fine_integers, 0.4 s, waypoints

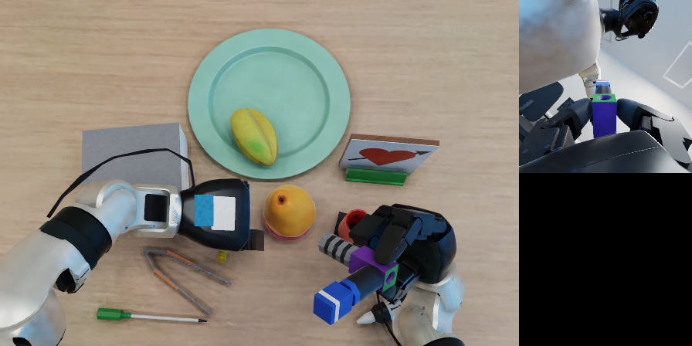R 186 -98 216, -40 72 57, 76 -8 64, 23, tips -7 65 133, -8 96 127, -46 39 61. L 249 68 42, 1 1 -100, -24 -97 -1, 15, tips 1 74 123, 2 96 128, 44 45 57. Camera 145 10 728, 27 1 -96, -1 -100 -2
18600,-9841,21623,-971,-11243,-17779,2310,-704,6495,13326,-810,9599,12740,-4626,3932,6077,24869,6760,4187,-31104,3722,-112,1515,135,7378,12271,196,9612,12849,4402,4535,5720

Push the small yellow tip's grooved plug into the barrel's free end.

18596,-9831,21620,-969,-11233,-17790,234,-704,6539,13302,-827,9659,12757,-4626,3932,6076,25144,6458,4686,-31280,3662,-189,0,149,7313,12290,212,9677,12871,4402,4535,5718
